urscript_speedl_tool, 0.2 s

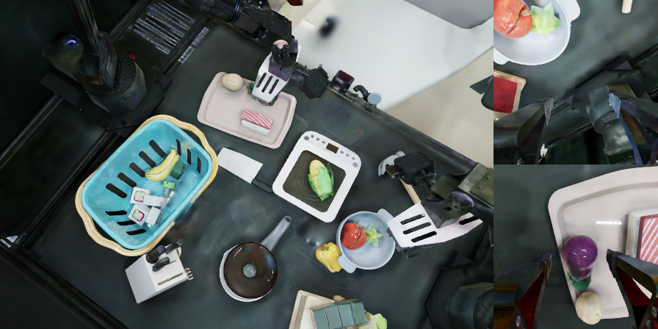R 58 721 386, 2 100 1, -49 1 -87, 56. L 314 594 23, 19 95 -23, 93 -11 34, 60. Camera 757, 0 96 27, 100 0 0

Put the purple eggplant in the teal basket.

speedl(in_tool([-0.003, 0.003, 0.004, 0.00, 0.00, 0.00]), a=5) # right
rq_move(170) # right
speedl(in_tool([0.000, 0.000, 0.000, 0.00, 0.00, 0.00]), a=5) # left
rq_move(0) # left
